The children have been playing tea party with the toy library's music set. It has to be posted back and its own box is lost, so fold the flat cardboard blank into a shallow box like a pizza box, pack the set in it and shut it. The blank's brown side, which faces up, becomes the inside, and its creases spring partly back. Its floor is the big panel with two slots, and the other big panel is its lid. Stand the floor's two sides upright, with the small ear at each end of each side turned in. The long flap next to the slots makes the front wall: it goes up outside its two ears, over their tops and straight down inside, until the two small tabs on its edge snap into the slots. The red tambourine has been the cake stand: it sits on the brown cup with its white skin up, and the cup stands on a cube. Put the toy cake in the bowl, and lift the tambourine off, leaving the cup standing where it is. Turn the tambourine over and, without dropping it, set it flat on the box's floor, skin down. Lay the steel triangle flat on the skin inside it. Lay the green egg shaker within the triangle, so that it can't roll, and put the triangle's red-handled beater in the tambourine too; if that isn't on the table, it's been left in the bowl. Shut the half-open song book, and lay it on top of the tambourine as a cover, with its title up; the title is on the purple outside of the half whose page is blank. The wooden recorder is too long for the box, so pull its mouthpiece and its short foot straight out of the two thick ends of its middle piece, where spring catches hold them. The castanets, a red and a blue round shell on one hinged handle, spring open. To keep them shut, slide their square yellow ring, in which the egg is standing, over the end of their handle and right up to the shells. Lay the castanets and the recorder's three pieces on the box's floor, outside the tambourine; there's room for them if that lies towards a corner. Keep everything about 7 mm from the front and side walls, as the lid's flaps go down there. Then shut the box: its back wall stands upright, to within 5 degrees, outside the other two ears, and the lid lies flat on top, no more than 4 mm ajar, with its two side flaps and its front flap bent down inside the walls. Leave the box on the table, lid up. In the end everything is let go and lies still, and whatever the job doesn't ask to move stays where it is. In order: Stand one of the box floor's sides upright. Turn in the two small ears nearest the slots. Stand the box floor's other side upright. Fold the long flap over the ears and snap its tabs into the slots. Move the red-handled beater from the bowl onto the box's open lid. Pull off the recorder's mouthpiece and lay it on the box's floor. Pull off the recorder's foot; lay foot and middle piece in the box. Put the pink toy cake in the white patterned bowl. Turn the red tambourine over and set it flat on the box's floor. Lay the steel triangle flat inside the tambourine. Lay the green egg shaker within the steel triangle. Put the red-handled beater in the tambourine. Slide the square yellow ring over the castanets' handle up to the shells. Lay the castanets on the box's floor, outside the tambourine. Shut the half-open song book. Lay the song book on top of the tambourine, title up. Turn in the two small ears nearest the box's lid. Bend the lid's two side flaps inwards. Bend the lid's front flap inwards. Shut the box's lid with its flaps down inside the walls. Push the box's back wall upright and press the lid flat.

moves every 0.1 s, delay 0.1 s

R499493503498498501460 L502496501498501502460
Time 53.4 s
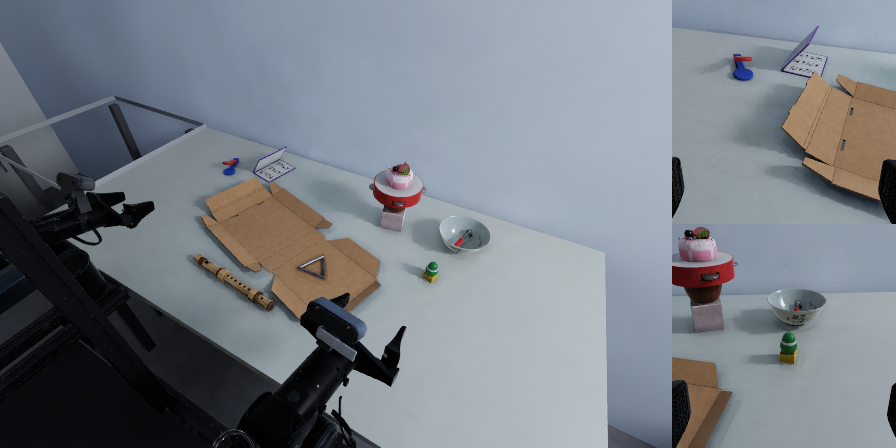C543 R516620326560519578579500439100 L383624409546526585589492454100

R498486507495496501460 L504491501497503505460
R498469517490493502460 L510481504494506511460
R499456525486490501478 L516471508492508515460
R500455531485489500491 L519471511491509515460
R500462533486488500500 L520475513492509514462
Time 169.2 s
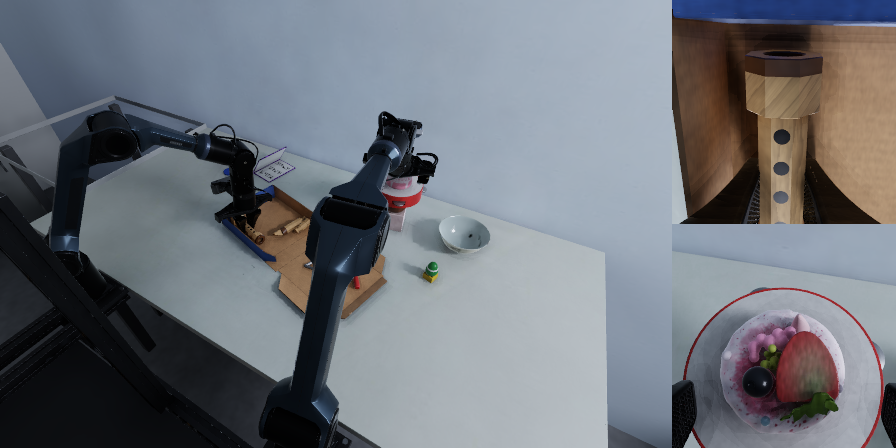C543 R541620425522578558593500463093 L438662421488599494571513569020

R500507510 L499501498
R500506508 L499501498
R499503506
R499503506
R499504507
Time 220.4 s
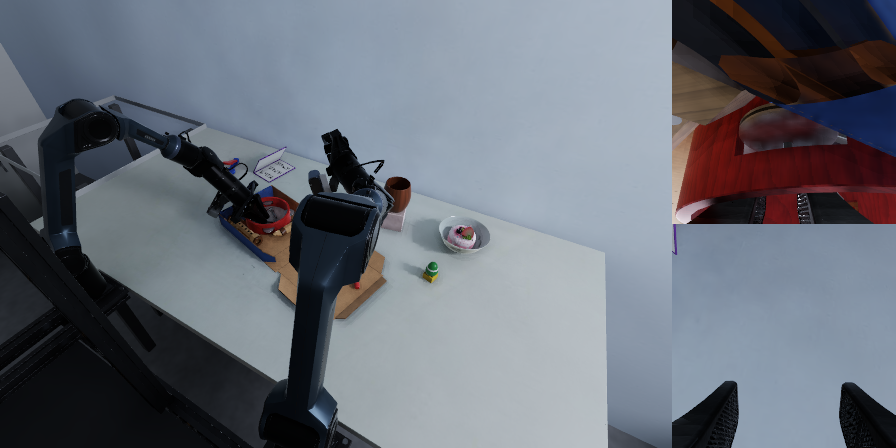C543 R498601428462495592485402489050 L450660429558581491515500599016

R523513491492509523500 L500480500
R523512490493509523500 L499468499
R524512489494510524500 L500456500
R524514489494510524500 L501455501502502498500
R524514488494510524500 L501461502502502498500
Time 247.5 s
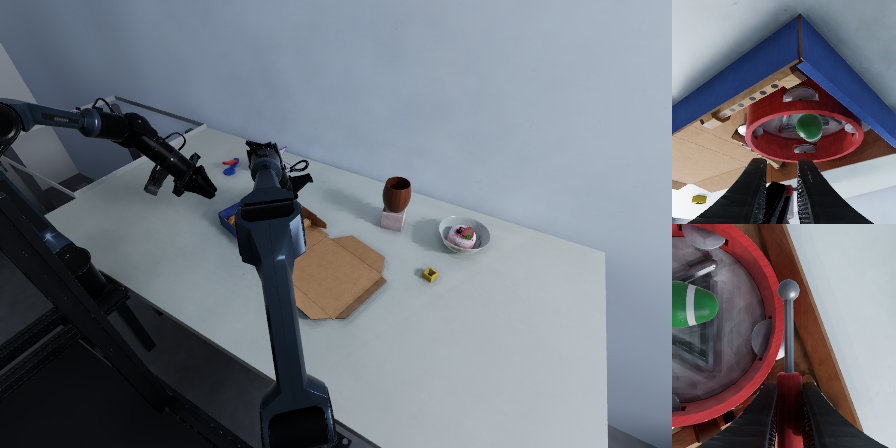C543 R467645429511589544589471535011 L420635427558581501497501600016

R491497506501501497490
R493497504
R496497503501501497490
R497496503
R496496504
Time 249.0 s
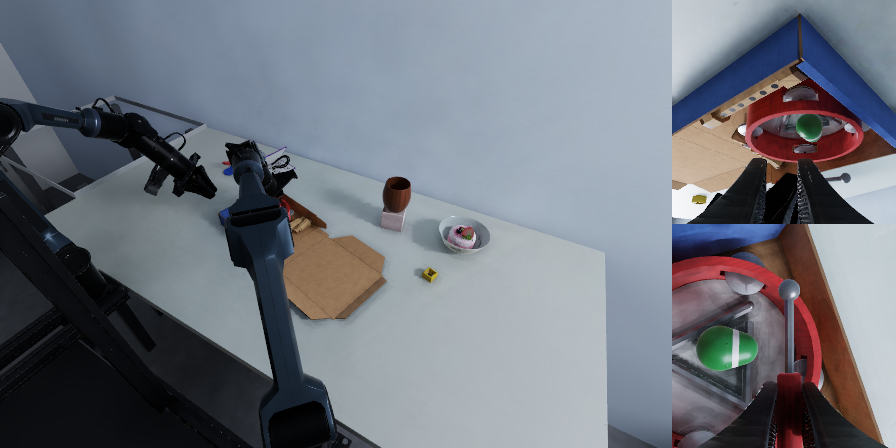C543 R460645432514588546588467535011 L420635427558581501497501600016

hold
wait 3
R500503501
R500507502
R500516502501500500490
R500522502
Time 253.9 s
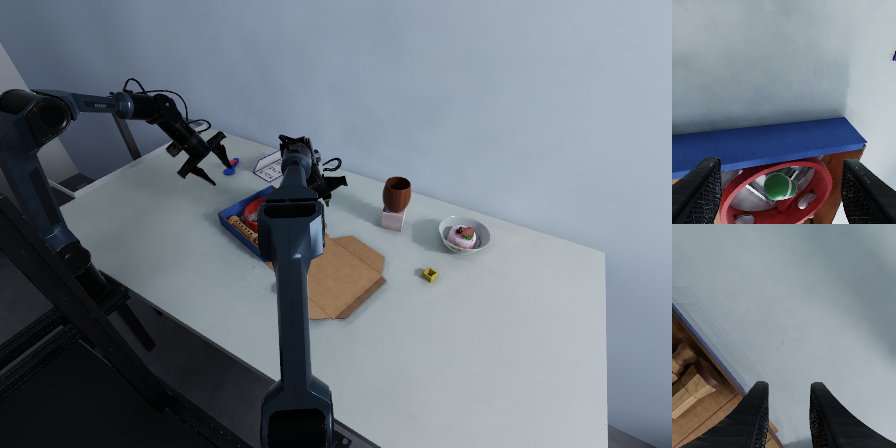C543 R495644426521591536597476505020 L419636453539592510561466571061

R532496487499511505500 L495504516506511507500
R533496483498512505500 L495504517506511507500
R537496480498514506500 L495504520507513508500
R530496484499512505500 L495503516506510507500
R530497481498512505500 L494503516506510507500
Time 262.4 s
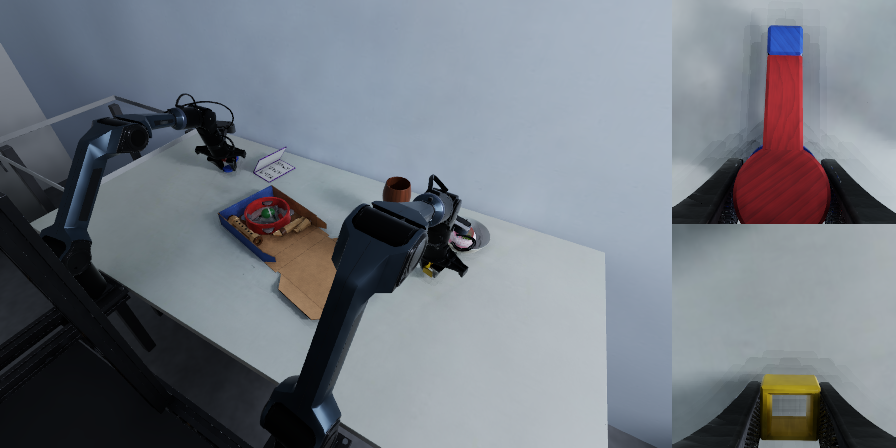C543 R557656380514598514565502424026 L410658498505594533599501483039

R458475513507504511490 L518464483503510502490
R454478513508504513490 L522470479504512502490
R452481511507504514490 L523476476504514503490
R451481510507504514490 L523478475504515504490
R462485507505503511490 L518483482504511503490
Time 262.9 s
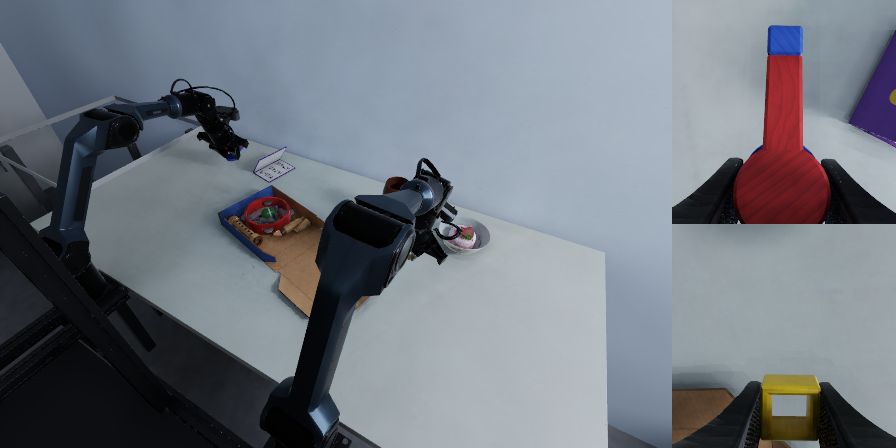C543 R542646385501597524560519422026 L418644492509592538595503469039

R462484506505503511490 L517482482505511502490
R460482506505503513490 L517480480506512502490
R454480506506504514490 L519478477506514503490
R462483505505503512490 L516481482505511502490
R461482504505503512490 L516482480505512502490
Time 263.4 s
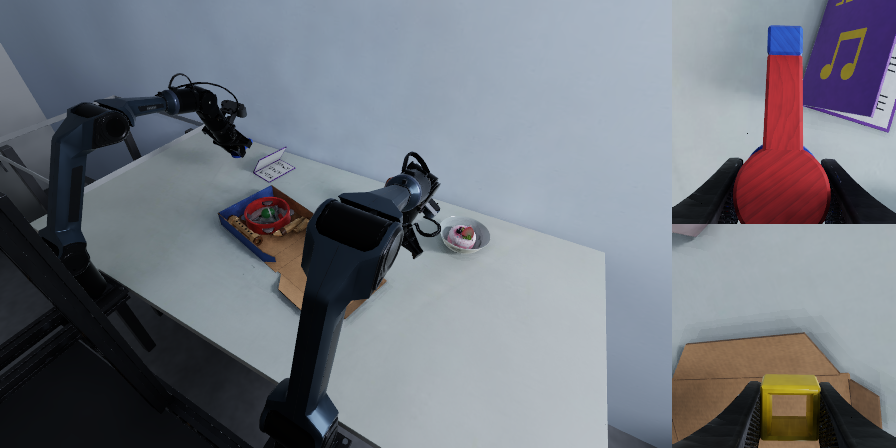C543 R528640388489594532552533421026 L425637485514590542589507454039

R460480504505503513490 L515482478506512502490
R455478504506503515490 L517480474507514503490
R463481503504502512490 L514484479506511502490
R462481502504502512490 L513484478506511502490
R460478501504502513490 L513483476506512502490
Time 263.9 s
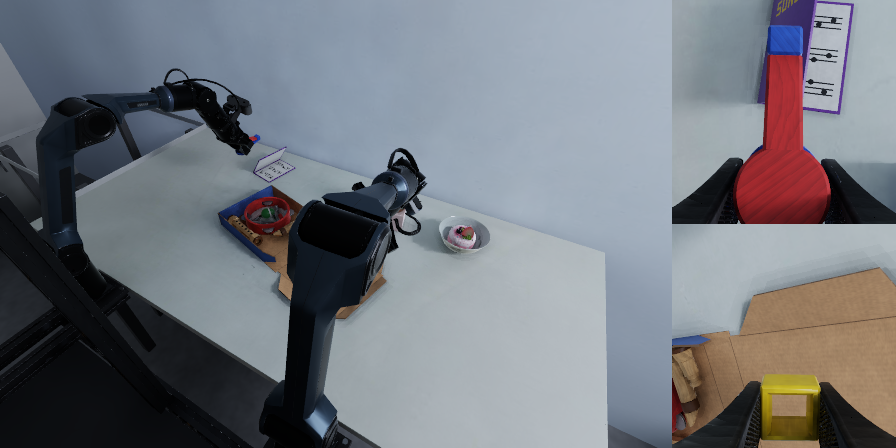C543 R515633391477589540541546422026 L432629477520586546580513441039

R454475500505502516490 L514481473507514503490
R463480500504501513490 L512485478506511502490
R463479499504501513490 L511485477506511502490
R461477498504501514490 L510485475506512502490
R455473497504502516490 L511483471507514502490
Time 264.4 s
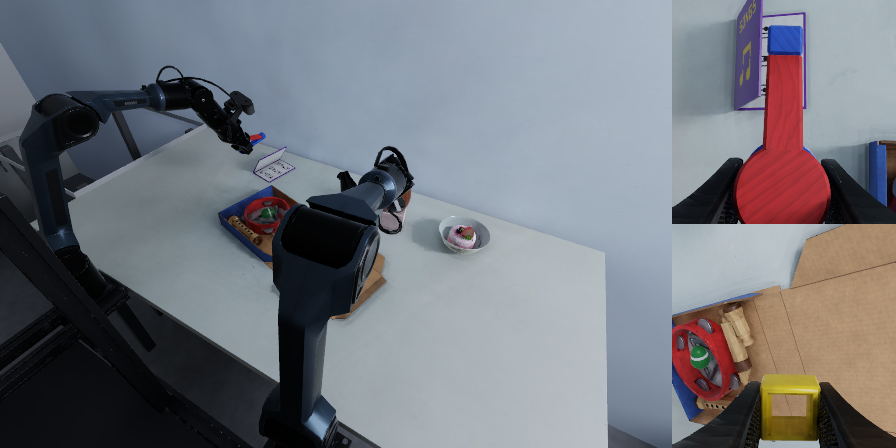C543 R502626392465581547530557424026 L437623468526583549569519430039

R464478498503501513490 L509486477506511502490
R464477496503501514490 L509487476506511502490
R462475495503500515490 L508487473506512502490
R457471493504501518490 L509485468507514502490
R466477495503500514490 L507488476506511501490
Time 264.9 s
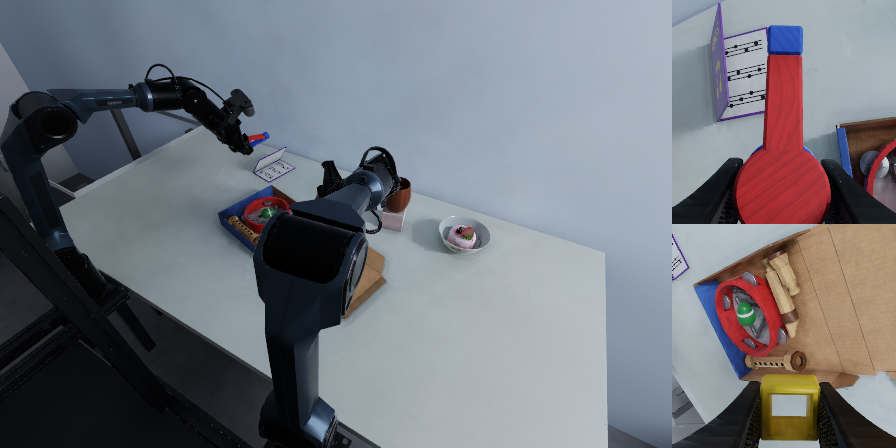C543 R489617391454571553516565426026 L440617457533580550556526421039

R466476493503500514490 L506489476506511501490
R464473492503500515490 L505489473507512502490
R460469490503500518490 L506487468508514502490
R458466489504499519490 L506486465509515502490
R458465487503499520490 L505486464509516501490
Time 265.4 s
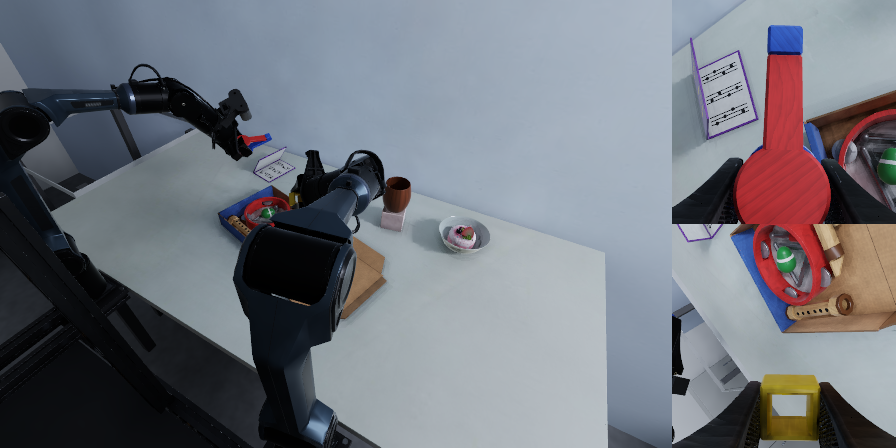C543 R477607389443559557501571429026 L443612447541576551542534416039

R461466487503499519490 L504488466509515501490
R461467487503499519490 L503488463510517501490
R461468488503500519490 L502488459511518501490
R468474491502499515490 L501491467509514501490
R472483498501500511490 L499491466509515501490
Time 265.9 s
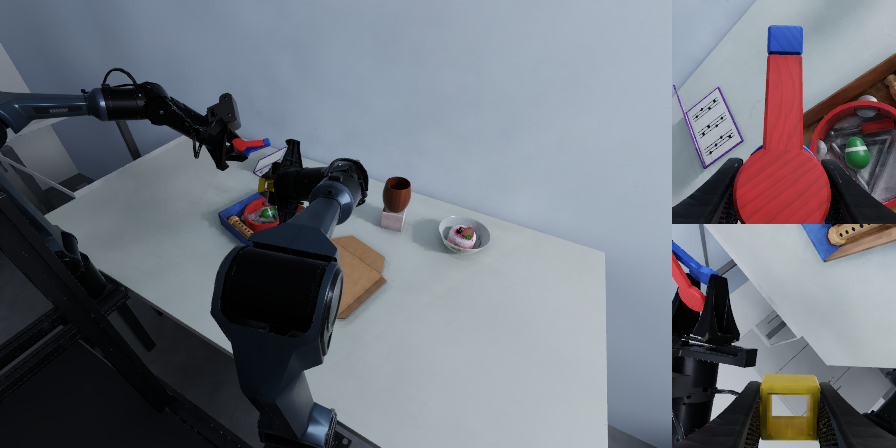C543 R463596385431542559485572432026 L444606432552570549522545413039

R474492504501500507490 L497492462510516500490
R480496505501500505490 L497494468508514500490
R484497505501500503490 L497494466509515500490
R487499505 L495495463511516500490
R490499504 L496497470509513500490
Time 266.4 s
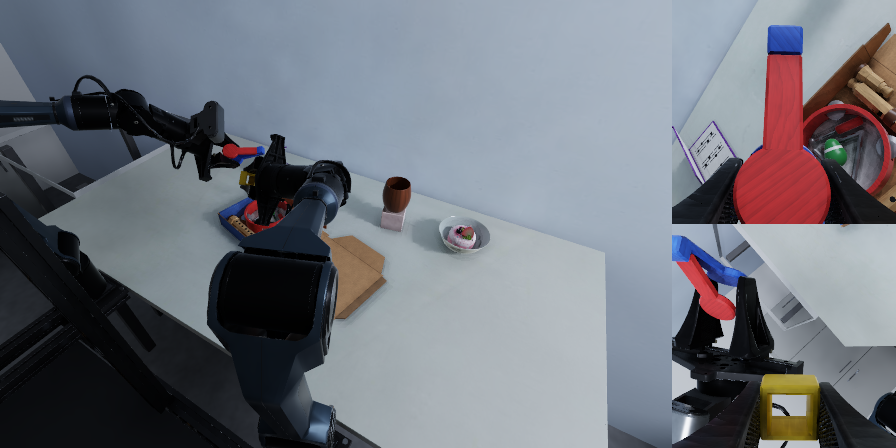C543 R456595387431539561481572433026 L443603419562564546505555417039

R492498502 L494497469509514500490
R495497501 L493498469509514500490
R496496500 L493499470509513500490
R496496500 L494500474508512499490
R496496500 L494500478507510499490
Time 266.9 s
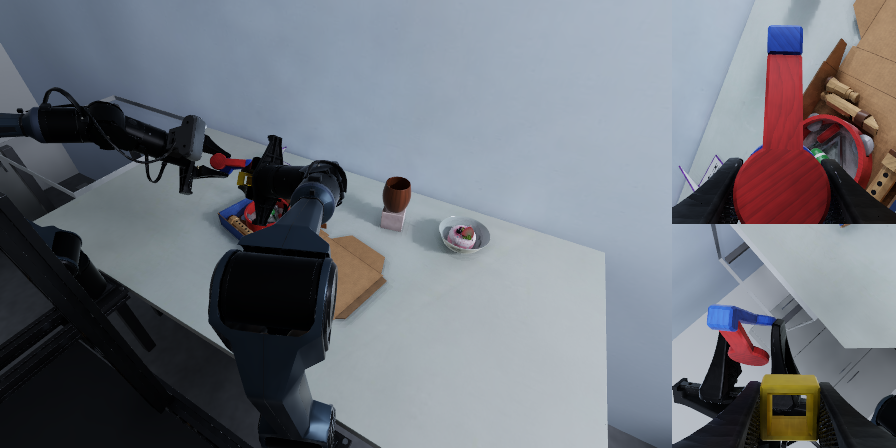C543 R455596388431539561481571433026 L440602408569559541492564423039

R496497500 L494501481506509499490
R497498500 L495501483505508500490
R498498500 L496502486504506500490
L497502488503505500490
L497502489503505499490
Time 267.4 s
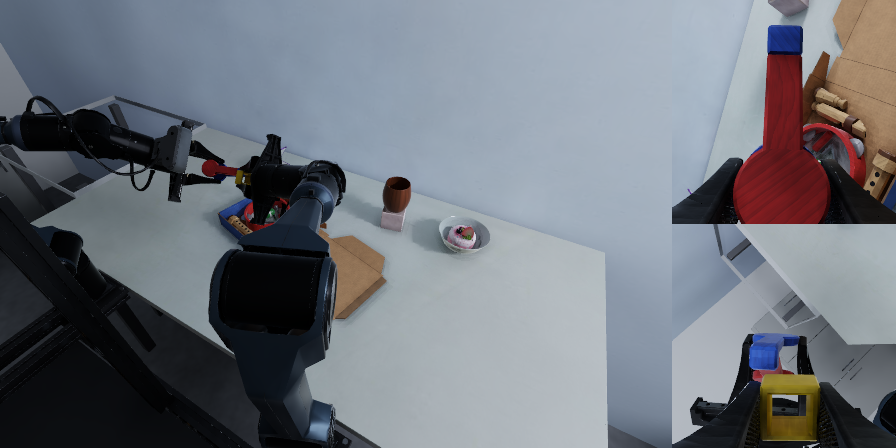C543 R455595388430538561480571433026 L439601402574555538485569429039

L496502489503505499490
L496502489503505500490
L497502490503504500490
L498502493502503500490
L498502496
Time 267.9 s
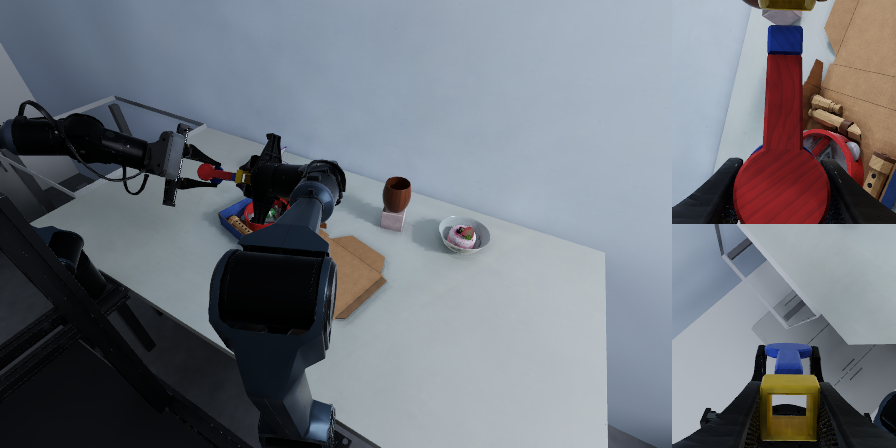C543 R455595388430537561480571433026 L438601399577553536481572433039

L499502497
L499502497
L499503497
L499502498
hold
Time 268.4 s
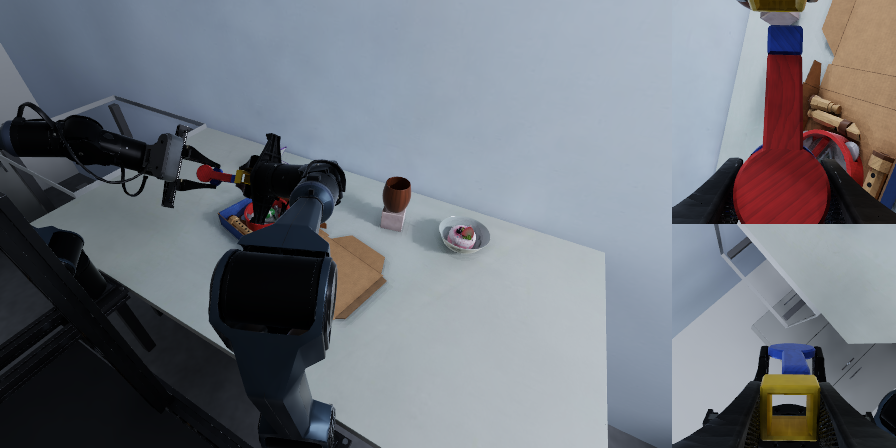C543 R455595388430537561480571433026 L437602398577553535480572434039

hold
hold
R499503500500499501490
R498505500500498502490
R498507501501498503490
R499508501501498503490
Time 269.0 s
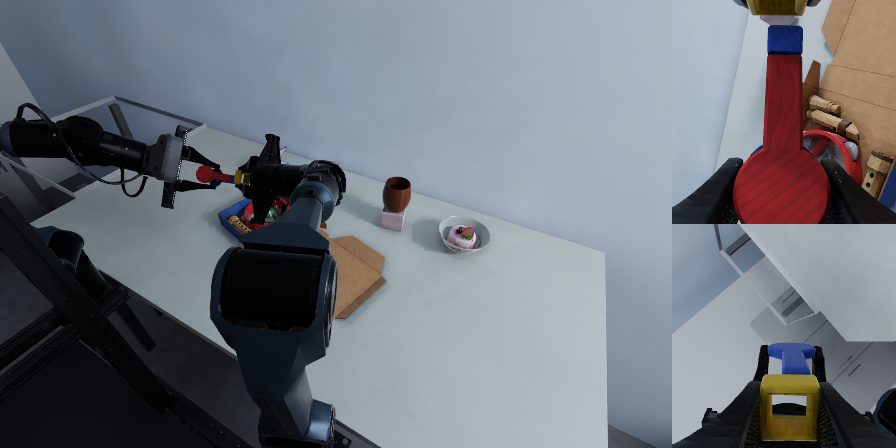C543 R454595388428536560481572433026 L437602398577553535480572434039

R500507501
R501505500
R502503500
R503503499
R503503499
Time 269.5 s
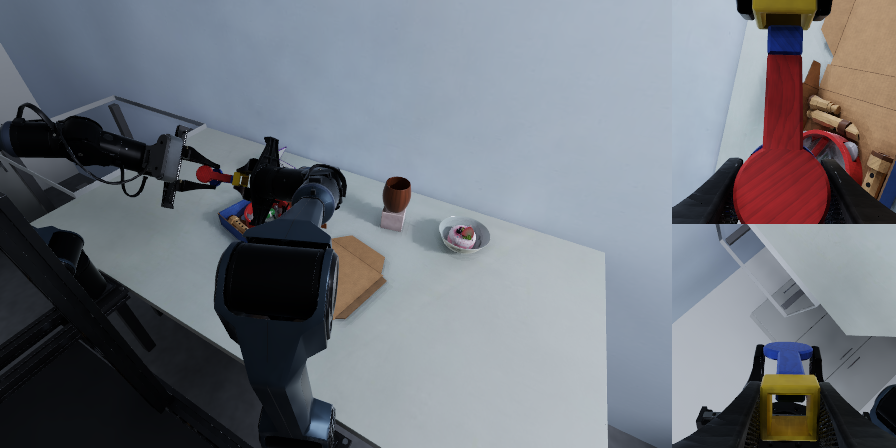C543 R453596388427534558481573434026 L437602398577553535480572434039

R503503499
R502502500
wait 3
R500500502
R499500503500499501490
R497501505
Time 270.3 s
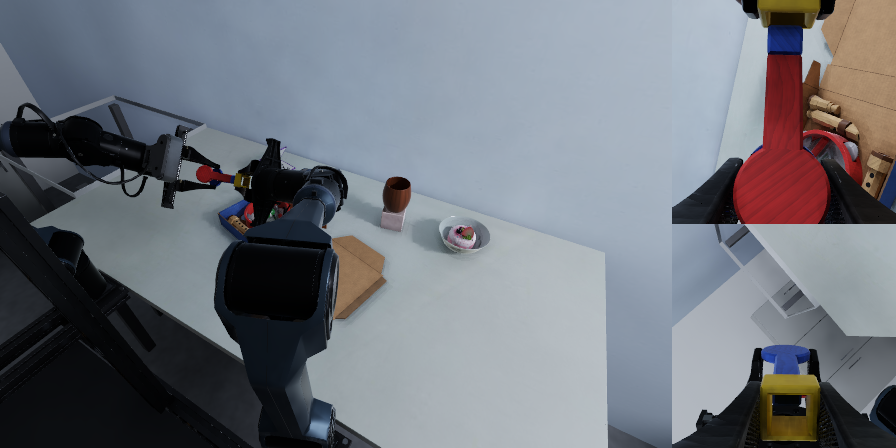C543 R453597388427534559480572433026 L437602398577553535480572434039

R494500506
R493499506
R492498506
R491499506
R491499507
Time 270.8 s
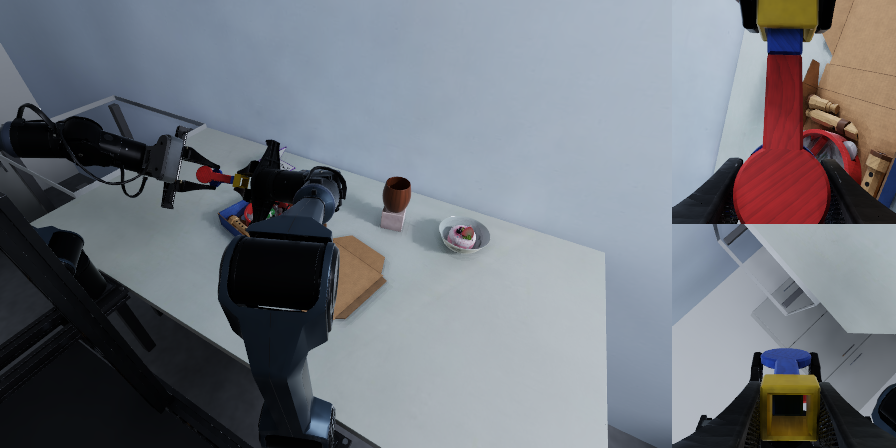C543 R452598390426534558479571432026 L437602398577553535480572434039

R492500507
R492501508
R493500507
R492500507
R492500508
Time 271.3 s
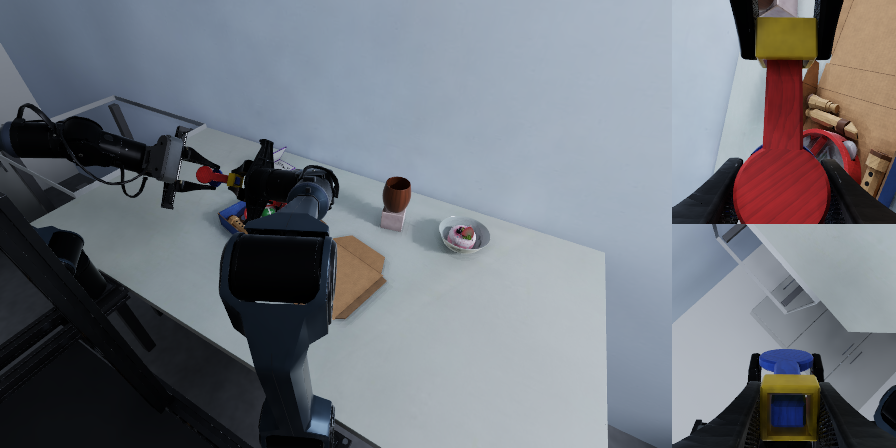C543 R449599391425534557480571432026 L437602398577553535480572434039

R493500507
R493501508
R493501508
R493501508
R493501508
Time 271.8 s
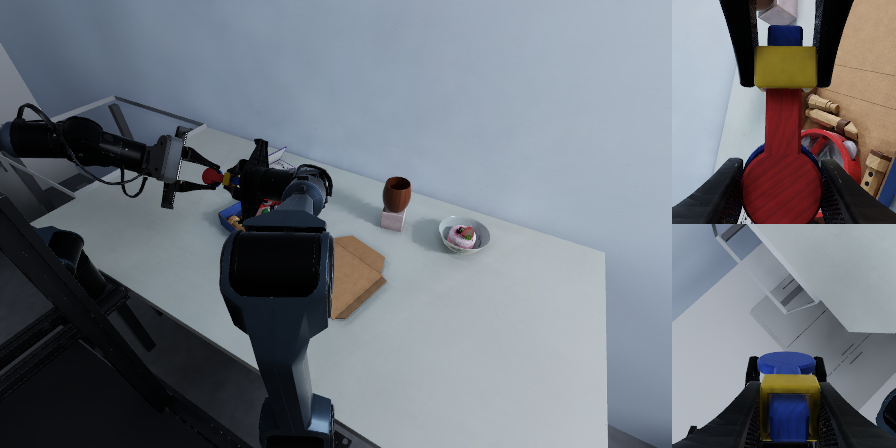C543 R446599393425533557480571432026 L437602398577553535480572434039

R492501508
R493501508
R493501508
R492501508
R493501508
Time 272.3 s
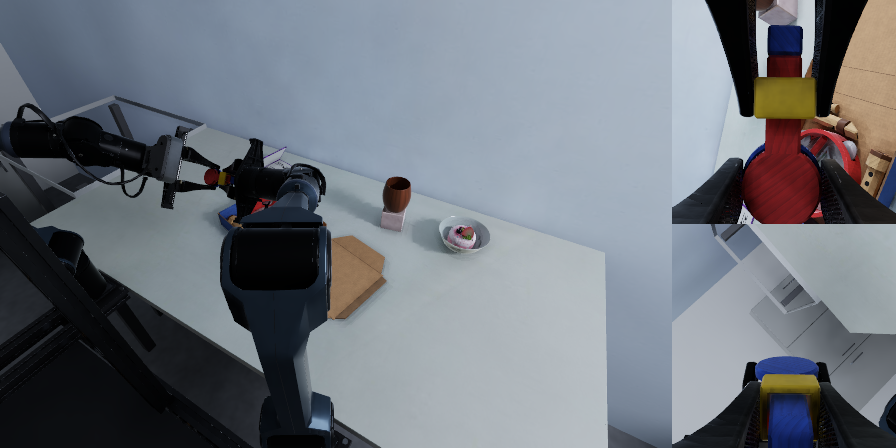C543 R443600394425534557480571432026 L437602398577553535480572434039

R493500507
R493500507
R493500507
R492501508
R492501508
